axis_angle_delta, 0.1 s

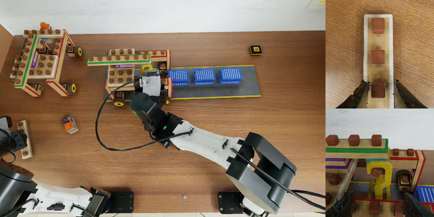R 396 92 189, 96 12 -27, 11 -99 -6, 48. L 229 602 37, 47 19 -86, 37 -93 0, 27. Camera 60 36 785, 36 1 -93, 0 -100 -1

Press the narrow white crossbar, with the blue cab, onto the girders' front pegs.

right position: 0.0 0.0 0.0; gripper: 4.8
left position: -0.3 0.3 -0.3; rotation: -0.11 0.39 0.91 1.6; gripper: 2.6
